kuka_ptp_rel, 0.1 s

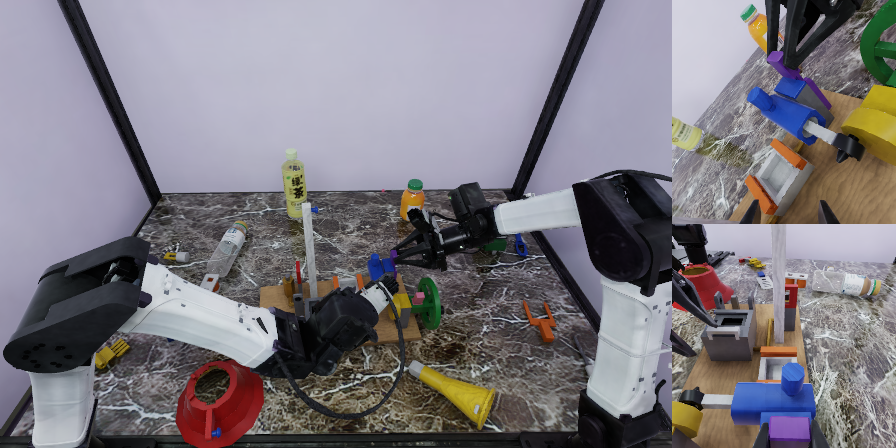R joints 18 114 69 -15 -68 -59, 351 -134 113, -7 95 -31, 100 8 1, 22. L joints -75 115 65 16 -48 12, 247 -42 102, 85 -35 -39, -52 -64 -57, 34. Camera -171 -6 653, 76 1 -65, 0 -100 -1

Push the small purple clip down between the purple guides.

R: PTP_REL {A1 0.12, A2 0.13, A3 -0.30, A4 0.69, A5 0.05, A6 0.30}
R: GRIP(9.5)
